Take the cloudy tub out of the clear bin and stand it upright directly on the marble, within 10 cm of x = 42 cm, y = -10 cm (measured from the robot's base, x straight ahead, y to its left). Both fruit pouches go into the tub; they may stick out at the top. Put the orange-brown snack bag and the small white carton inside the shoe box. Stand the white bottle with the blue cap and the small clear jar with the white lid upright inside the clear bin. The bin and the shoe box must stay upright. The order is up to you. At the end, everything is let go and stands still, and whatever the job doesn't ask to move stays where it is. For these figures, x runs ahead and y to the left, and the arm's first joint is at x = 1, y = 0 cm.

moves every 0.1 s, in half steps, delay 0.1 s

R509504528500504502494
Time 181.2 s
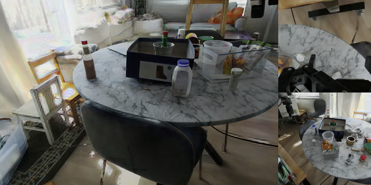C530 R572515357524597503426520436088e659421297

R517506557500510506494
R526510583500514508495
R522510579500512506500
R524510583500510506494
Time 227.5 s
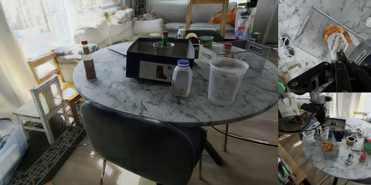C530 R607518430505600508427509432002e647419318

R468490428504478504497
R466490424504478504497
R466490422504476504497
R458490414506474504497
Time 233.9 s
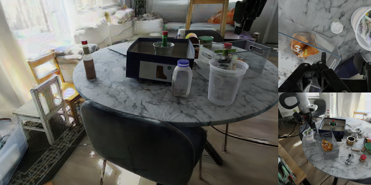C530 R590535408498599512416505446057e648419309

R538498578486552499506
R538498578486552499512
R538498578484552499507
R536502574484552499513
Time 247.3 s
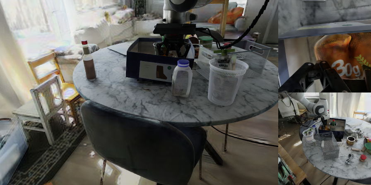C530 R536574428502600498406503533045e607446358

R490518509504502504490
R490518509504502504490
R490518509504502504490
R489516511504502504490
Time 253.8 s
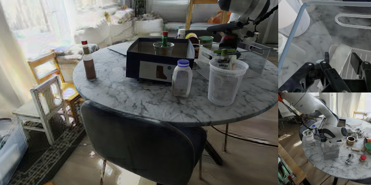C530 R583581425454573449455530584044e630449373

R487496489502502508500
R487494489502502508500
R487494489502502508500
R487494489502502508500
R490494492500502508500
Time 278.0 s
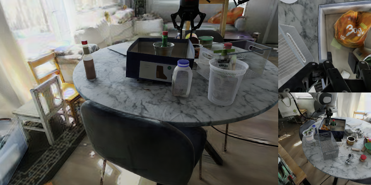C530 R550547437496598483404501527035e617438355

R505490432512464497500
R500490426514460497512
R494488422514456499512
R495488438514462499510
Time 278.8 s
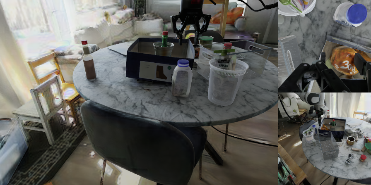C530 R547547415499599490400498492055e622429342

R481488441514462499507
R483488447514462499506
R488488465512472499500
R489488471512472499507
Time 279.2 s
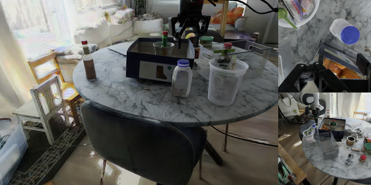C530 R543547405500600493403498476063e623427337

R491488480512472501507
R489490479512472501505
R489490481512474499500
R491490488510480499500
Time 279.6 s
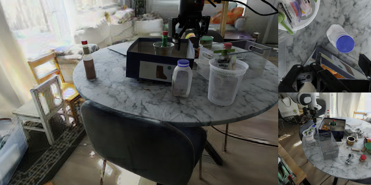C530 R542547400499600496406498465070e624426335

R491490490508484498500
R490490492508490498500
R490490492508492498500
R490490494508494498500
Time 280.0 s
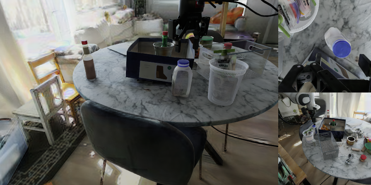C530 R541548397499600497408498461070e624425333

R490490496508494498500
R492492498508494498500
R492492502506496498500
R494490504506496498500
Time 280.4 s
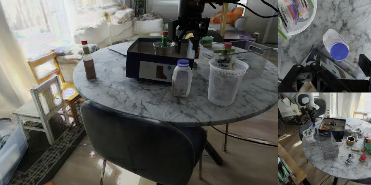C530 R541548396499600497409498459070e624425333

R492490506506496498500
R492488506506496498500
R492488506506496498500
R494490506506498498500
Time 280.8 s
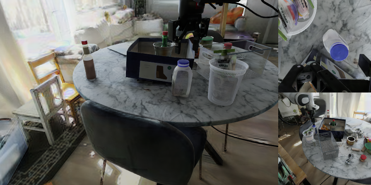C530 R541548395499600498409498459070e624425333

R494492506
R496494506
R498498506
R500500506
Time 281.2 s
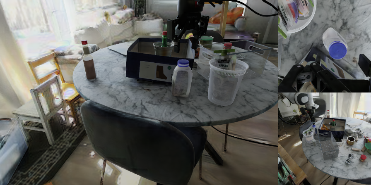C530 R540547395500600500409500458070e625425332

R500500506
hold
hold
hold
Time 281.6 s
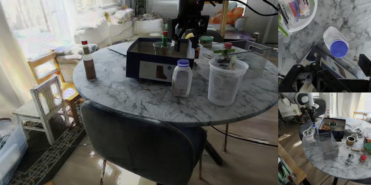C530 R540547396500600500409500458070e625425332

R498504498
R498504498
hold
hold
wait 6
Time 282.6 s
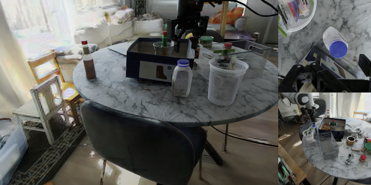C530 R540547396500600500409500458070e624425333

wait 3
R500522498
R500546496
R500560496
R498566498
R498556498
R498544498
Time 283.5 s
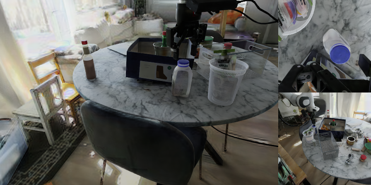C530 R540554396501600499409500458070e622427335

R500528498
R500518498
R502510498504498502460
R502506498504498502460
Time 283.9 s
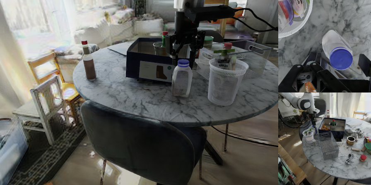C530 R540558396501600498409501458068e620428338

R502504498504500504460
R502504498504500504460
R502504498504500504460
R504504496504500502460
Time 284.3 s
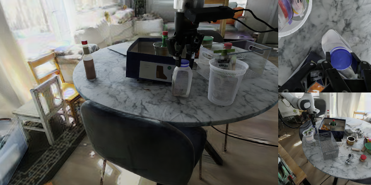C530 R539559396501600499409500458040e620428338

R506504496502500502460
R506504496502500500460
R506504498
R504504498
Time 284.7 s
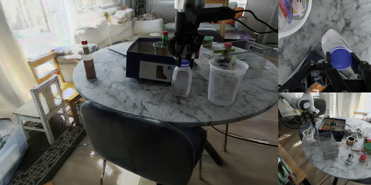C530 R539559396500600500409500458039e620428337

R504504498
R504504498
R504466498
R504430498
R504394498
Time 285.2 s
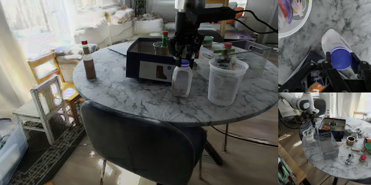C530 R539558396500600501409500458039e621427336

R504360498
R500340498
R498332496
R494372494
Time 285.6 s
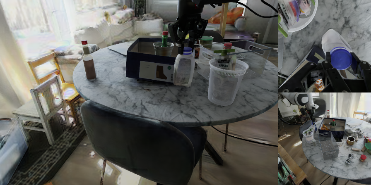C530 R540545397501600503409502458039e625425331

R494412492494500502490
R493450490492498502490
R493470490490498501490
R491474490490498501490
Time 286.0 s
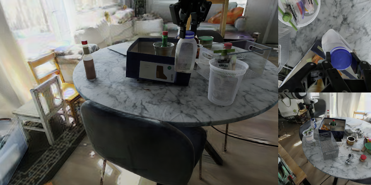C530 R541535397500600504409502459039e629422327

R490474492492498502490
R492474496494496500490
R494478498
R496486498
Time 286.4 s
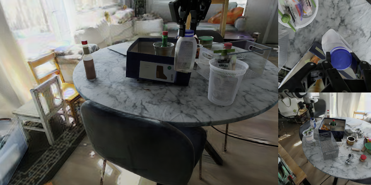C530 R540533396500600501409501458039e629422327

R500494498
hold
R502504498
R502504500
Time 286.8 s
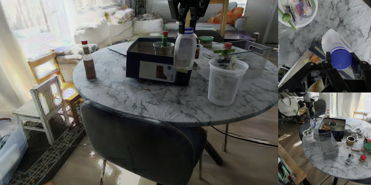C530 R539531396500600500410500457039e629422327

R502504500
R502504502
R502504502
R502504500
R502504500
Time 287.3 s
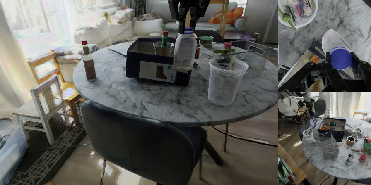C530 R540531396500600500409500457039e629422327

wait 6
R513462517
R529424529
R550420549
R567428559
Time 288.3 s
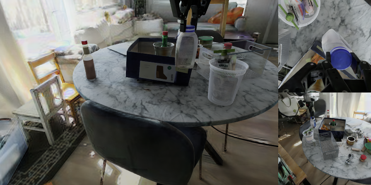C530 R541528398500600501409501458039e630422326

R575448564
R556472543
R554484541
R554490543
